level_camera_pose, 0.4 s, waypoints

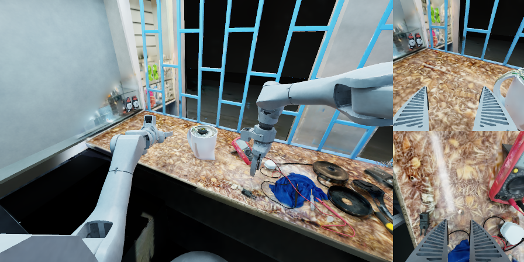R 285 549 568, 1 100 -2, 65 1 76, 48. L -198 451 753, 2 44 90, 100 -2 -1, 119. Base. Camera 614, 0 50 87, 100 0 0
R571637392501600498565501576048 L451613438502544590600498499119 B500500500

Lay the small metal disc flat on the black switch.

R571637392501600498565501576049 B500500499
